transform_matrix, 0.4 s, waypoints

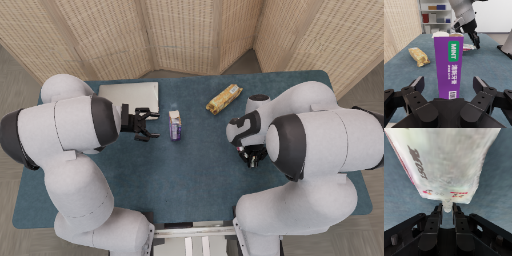R 225 -270 42, -49 -4 -87, 8 -100 0, 16. L 397 122 127, 1 -94 -34, -100 -1 -1, 85. Camera -44 -3 1078, 40 -2 -92, -7 -100 -1
right matrix: 0.869 0.081 -0.489 0.225 0.072 -0.997 -0.038 -0.270 -0.490 -0.003 -0.872 0.042; gripper: 0.016
left matrix: -0.006 -1.000 0.008 0.397 -0.335 -0.006 -0.942 0.122 0.942 -0.008 -0.335 0.127; gripper: 0.085

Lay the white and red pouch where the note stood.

right matrix: 0.860 0.107 -0.498 0.228 0.093 -0.994 -0.053 -0.279 -0.501 -0.001 -0.865 0.026; gripper: 0.000
